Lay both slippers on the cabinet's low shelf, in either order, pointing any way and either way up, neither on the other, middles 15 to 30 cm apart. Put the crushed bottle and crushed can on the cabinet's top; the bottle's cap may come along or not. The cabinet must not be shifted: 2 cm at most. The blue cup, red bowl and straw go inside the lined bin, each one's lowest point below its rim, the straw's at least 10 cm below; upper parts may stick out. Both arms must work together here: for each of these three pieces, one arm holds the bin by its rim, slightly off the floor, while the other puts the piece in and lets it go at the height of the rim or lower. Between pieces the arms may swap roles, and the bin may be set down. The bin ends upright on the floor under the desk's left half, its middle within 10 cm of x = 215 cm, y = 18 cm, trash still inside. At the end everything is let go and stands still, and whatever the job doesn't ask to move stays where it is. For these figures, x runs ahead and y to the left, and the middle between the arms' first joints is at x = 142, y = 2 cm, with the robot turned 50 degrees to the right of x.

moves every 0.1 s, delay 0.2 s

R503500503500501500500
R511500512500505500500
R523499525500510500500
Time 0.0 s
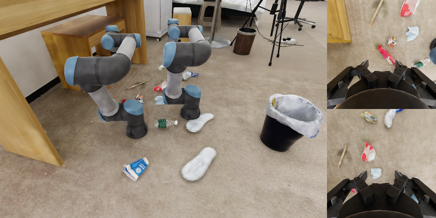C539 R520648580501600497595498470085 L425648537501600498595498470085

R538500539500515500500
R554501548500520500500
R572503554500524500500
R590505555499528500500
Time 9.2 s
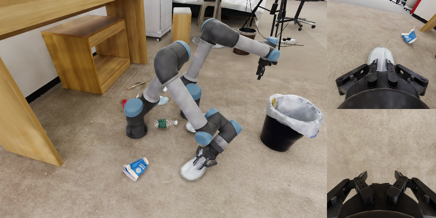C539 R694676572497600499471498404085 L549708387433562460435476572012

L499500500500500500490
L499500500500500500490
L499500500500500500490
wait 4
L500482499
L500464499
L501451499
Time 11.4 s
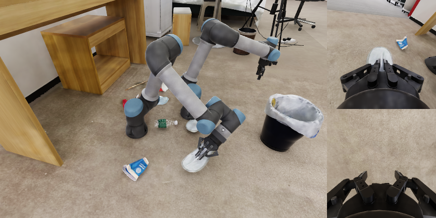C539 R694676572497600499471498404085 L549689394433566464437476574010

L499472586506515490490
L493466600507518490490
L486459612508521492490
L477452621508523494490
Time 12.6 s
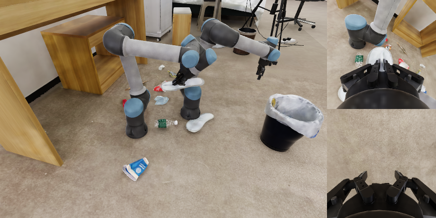C539 R694676572497600499471498404085 L511636509438569538512460591010

L445454559504517512490
L453462546503514511490
L465471532502510509490
L478482519501506506490
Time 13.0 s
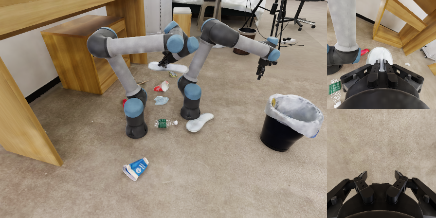C539 R694676572497600499471498404085 L493621528439559553535459585010

L491492509500502502490
L497498503
hold
hold
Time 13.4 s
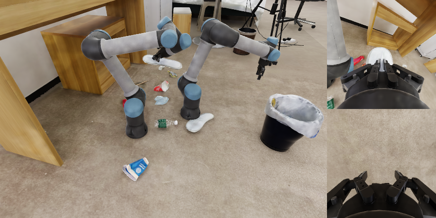C539 R694676572497600499471498404085 L488617533439556557541461582010

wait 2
L500500501
L502500504500498501490
L504501510499496501490
L506501516498493500490
L506502523497491499490
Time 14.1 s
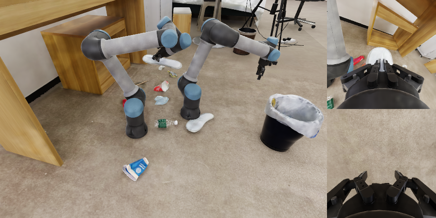C539 R694676572497600499471498404085 L488617535437556554538461584010

L506503531497488499490
L504506541497487500490
L500509550497485500490
L493512560497484499490
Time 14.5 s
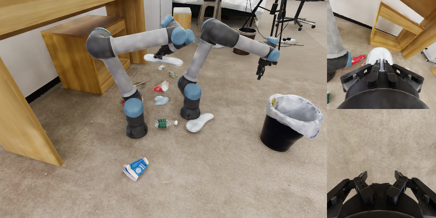C539 R694676572497600499471498404085 L490618547430558542525464590010

L484516569497482499490
L473520577497482499490
L460525583496481499490
L444530586497481499490
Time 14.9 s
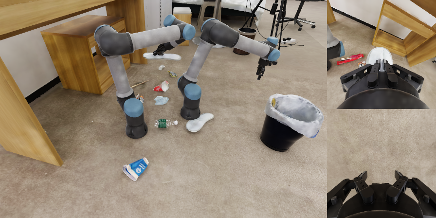C539 R694676572497600499471498404085 L484623568424560526507467594010

L428535587497480499490
L411539584498480499490
L396542577497480499490
L382545567498480499490
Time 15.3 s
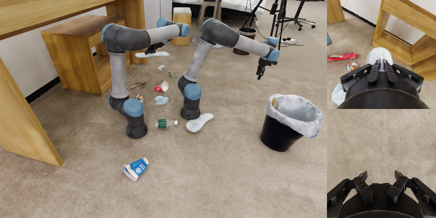C539 R694676572497600499471498404085 L460635599422562505483471594010

L373547554498481499490
L367549541498482499490
L365549526498483500490
L368549513498484500490
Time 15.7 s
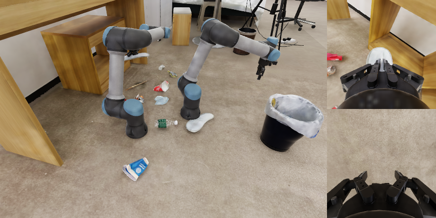C539 R694676572497600499471498404085 L409653620424563482458474587010

L375546501499485500490
L387542492499487500490
L402537486499489500490
L420531484499491500490
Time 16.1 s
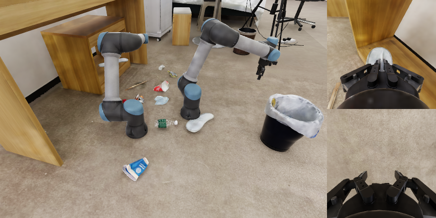C539 R694676572497600499471498404085 L369668621429563469444475579010

L441524486499493500490
L464515490499496500490
L484508496
L496504499
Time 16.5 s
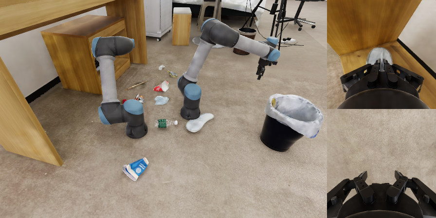C539 R694676572497600499471498404085 L346676615432562462436476573010

L499503501
L499502500
L500502501
L500502500
L500502500
L500502500
L500502500
L500502500
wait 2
L500509500
L500522500
L500527500
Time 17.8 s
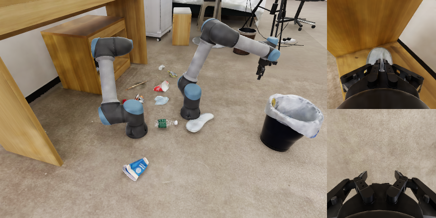C539 R694676572497600499471498404085 L345677615432562461436476573010

L500518500
L500506500
hold
hold
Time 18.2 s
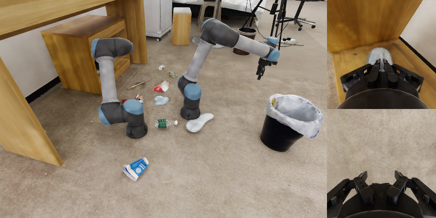C539 R694676572497600499471498404085 L345684615432562461436476573010

hold
L500501499500500500536
L500501499500500500536
L500500500500500500536
L500499500500500500524
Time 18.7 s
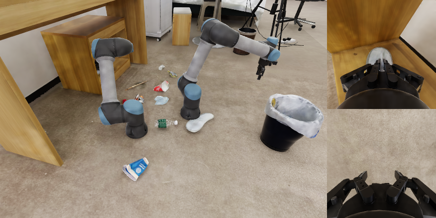C539 R694676572497600499471498404085 L345684615432562461436476573022

L500499500500500500511
hold
hold
hold
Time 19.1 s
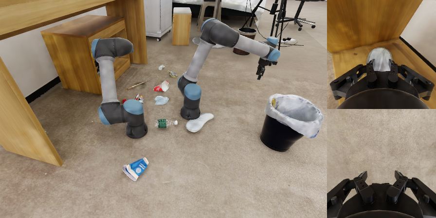C539 R694676572497600499471498404085 L345684615432562461436476573046

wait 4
L509486505
L517474510
L524464514501500500539
L525464514501500500539
L517476510501500500537
L508489505500500500525
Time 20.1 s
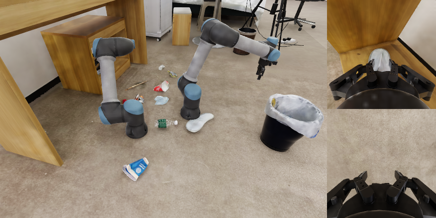C539 R694676572497600499471498404085 L352673619432562461436476573067

L501498501500500500512
hold
hold
hold
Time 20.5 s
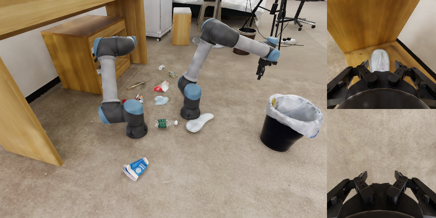C539 R694676572497600499471498404085 L353672620432562461436476573085

L506497502
L520490506501503500500
L540480512502506500500
L563468517503509500500
L583457518504512500500
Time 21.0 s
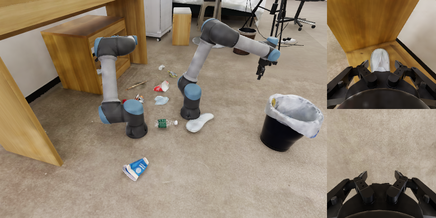C539 R694676572497600499471498404085 L359669622431562464439475575085

L601449515505515501500
L616443508505518500500
L627439499506519500500
L634437486506521499500
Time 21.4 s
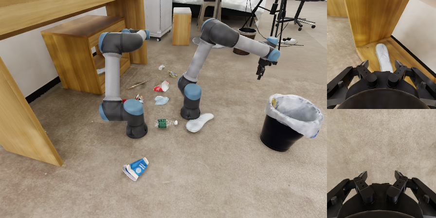C539 R694676572497600499471498404085 L399649628425564483455470584085

L636436472507523499500
L634437457507524498500
L628440443507525497500
L618444431506525497500
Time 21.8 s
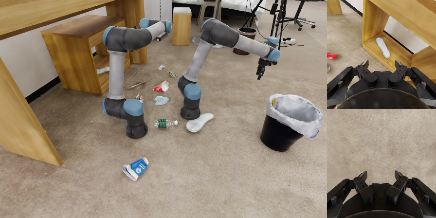C539 R694676572497600499471498404085 L442629621424565507477464590085

L605449421506526496500
L590455415506526495500
L573462413506526494500
L558469414505526495500
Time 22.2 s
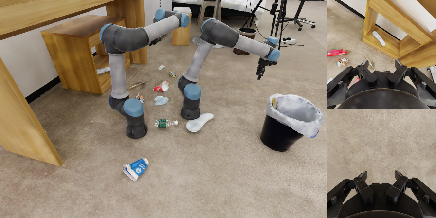C539 R694676572497600499471498404085 L482609595434566535505457590085

L544476418504525495500
L532482424503524494500
L522488432502522494500
L513493440502521494500
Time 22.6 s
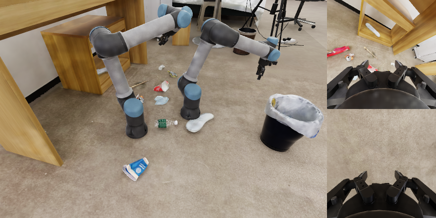C539 R694676572497600499471498404085 L502599562457568559532450581085

L508497449501519495500
L504500459501517495500
L501502468500514496500
L499504476500511497500
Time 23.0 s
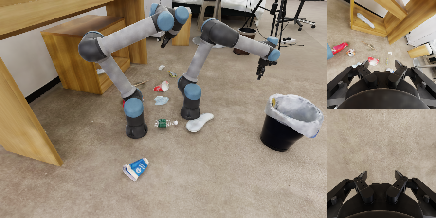C539 R694676572497600499471498404085 L506597546474569568545446572085

L499504483500508498500
L500503490500505499500
L500502495
L499502499
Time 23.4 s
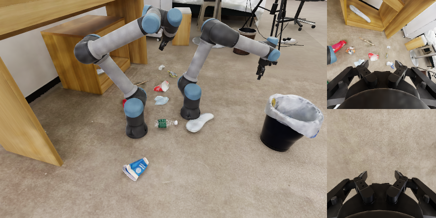C539 R694676572497600499471498404085 L506598539485570570551444566085

L499502500
hold
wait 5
L506504497499500501500
L524514490497501503500
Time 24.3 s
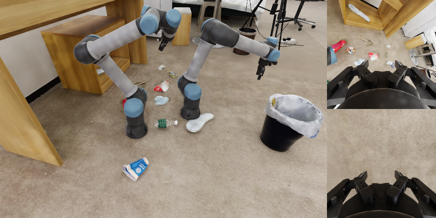C539 R694676572497600499471498404085 L506598538485570570551445566085

L550531479495502505500
L573550467492503507500
L588569454490503510500
L594586443489503512500
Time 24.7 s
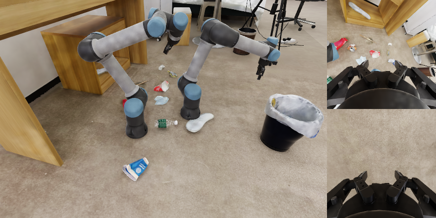C539 R694676572497600499471498404085 L524611530482574565556453568085

L592603432489503514500
L556570454493502509500
L548577450493501510500
L545591443492501511500
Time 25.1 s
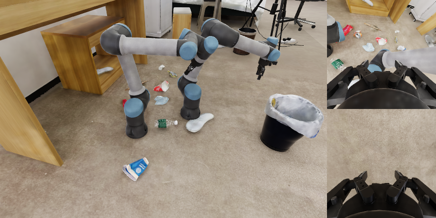C539 R694676572497600499471498404085 L551640512474578557564470571085

L539582449493501510500
L527581451494501510500
L520587449494500510500
L519613436493500513500
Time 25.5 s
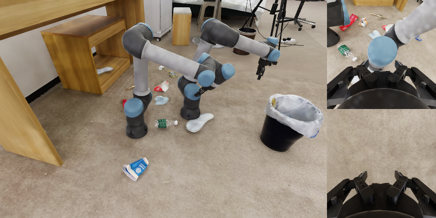C539 R694676572497600499471498404085 L563665496466579551566482572085

L507595447494500511500
L500573460496500509500
L497546476497500506500
L498521489
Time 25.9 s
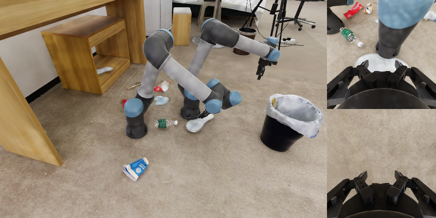C539 R694676572497600499471498404085 L568703475454577544568499573085

L499506497
hold
hold
hold
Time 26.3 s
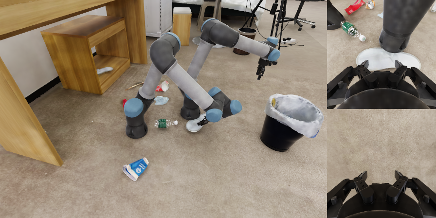C539 R694676572497600499471498404085 L568706474453577543568500573085

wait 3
L499502501500500500465
L498504503500500500465
L497506504500500500468
L497505505501499500483
L497505505
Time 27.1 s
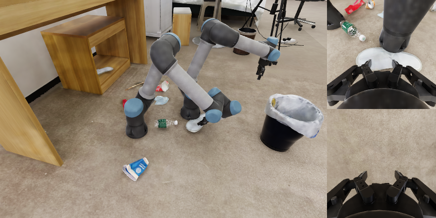C539 R694676572497600499471498404085 L567707474453577543568500573051

L498504505
L498504505
L498504504
L498504504
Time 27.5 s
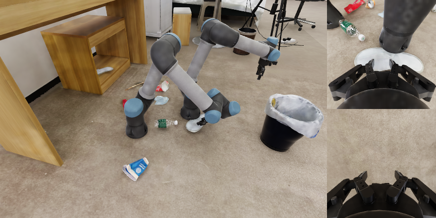C539 R694676572497600499471498404085 L567709475452576544567500574050

L498503504
L499502504
L499502504
L499503504
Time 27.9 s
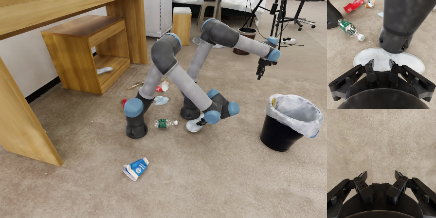C539 R694676572497600499471498404085 L566710476452576544567500574050

L498503504
L498503504
L499502504
L499502504
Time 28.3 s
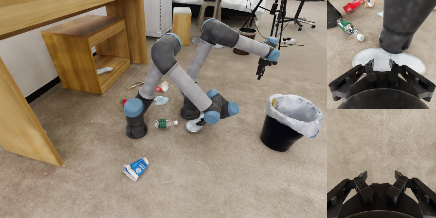C539 R694676572497600499471498404085 L566710476452576544567500574050

L499502504
L498502504
L499502504
L499502503
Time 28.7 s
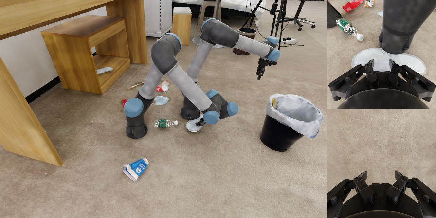C539 R694676572497600499471498404085 L565711477452576544567500574050

L499501503
L499501502
L500501502
hold
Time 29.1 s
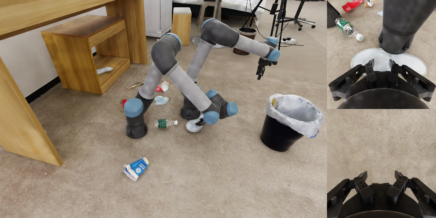C539 R694676572497600499471498404085 L565712477452576544567500574050

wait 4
L499501502
L498502502
L498502502
hold
hold
hold
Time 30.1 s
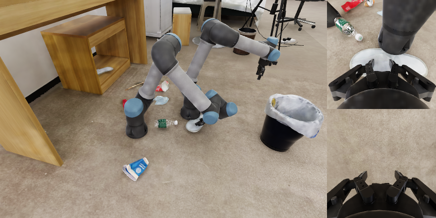C539 R694676572497600499471498404085 L565712478452576544567500574050

L504500496
L508500492
L512500489
L511501489
L511501489
L510501489
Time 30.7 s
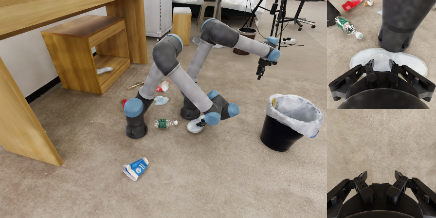C539 R694676572497600499471498404085 L568712475452576544567500574050

L509500490
L508500490
L507500491
L506500491
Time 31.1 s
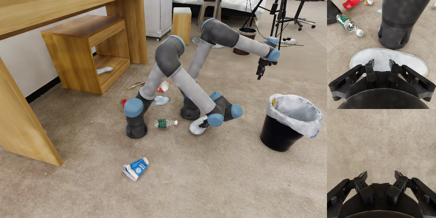C539 R694676572497600499471498404085 L571712473452576544567500574050

L506500492
L506501492
L505501493
L504501493
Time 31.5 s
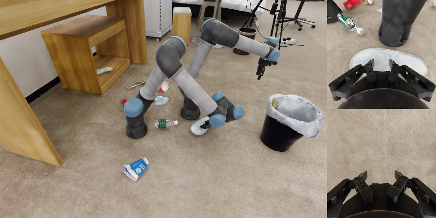C539 R694676572497600499471498404085 L573713471452576544567500574050

L504500494
L504500494
L504500495
L503500494
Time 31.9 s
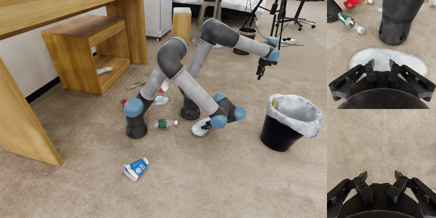C539 R694676572497600499471498404085 L574713470452576544567500574050

L503501495
L503501495
L503501495
L503500495
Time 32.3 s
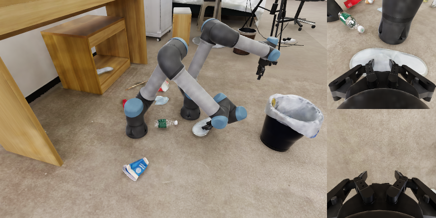C539 R694676572497600499471498404085 L575713469452576544567500574050

L502500495
L503500496
L503500495
L503501495
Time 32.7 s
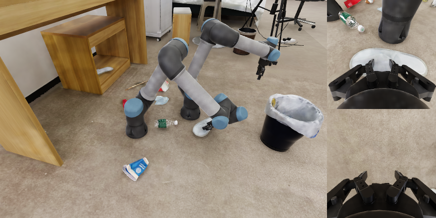C539 R694676572497600499471498404085 L576713468452576544567500574050

L502501495
L502501496
L502500495
L502500496
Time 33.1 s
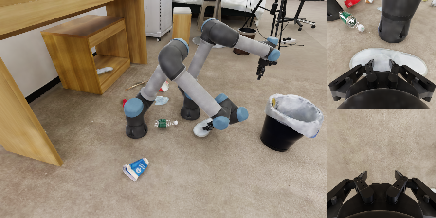C539 R694676572497600499471498404085 L577713467452576544567500574050

L501500496
L501501497
L501501498
L500500500
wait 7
L499476500500500500535
L498452500499500500535
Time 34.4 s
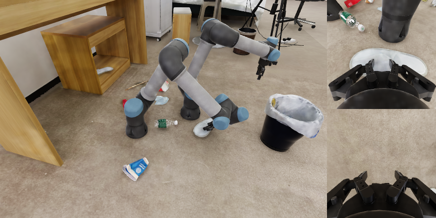C539 R694676572497600499471498404085 L577713467452576544567500574050

L498458500499500500533
L499481499500500500521
L500499500500500500508
hold
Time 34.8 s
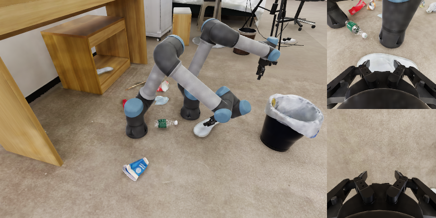C539 R694676572497600499471498404085 L576701467452576543567500574085

hold
hold
hold
L489498500500496499500
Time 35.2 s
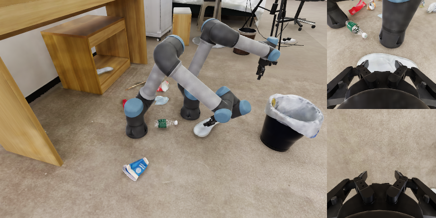C539 R694676572497600499471498404085 L576701467452576543567501574085

L463495499498487498500
L428491497497476498500
L403490495496468498500
L396491493496465499500
L408495493497468500500
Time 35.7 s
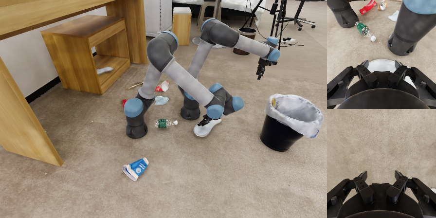C539 R694676572497600499471498404085 L555699466445578528548502588085

L437498494498478501500
L470500497499490501500
L493500499
hold
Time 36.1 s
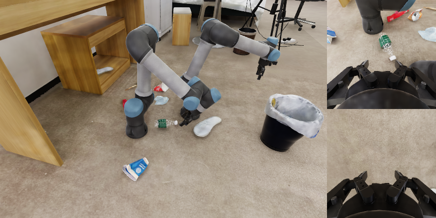C539 R694676572497600499471498404085 L530697463439579508519505598085

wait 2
L487501510501494499500
L459504527503482498500
L434509540504471497500
L437510533504473497500
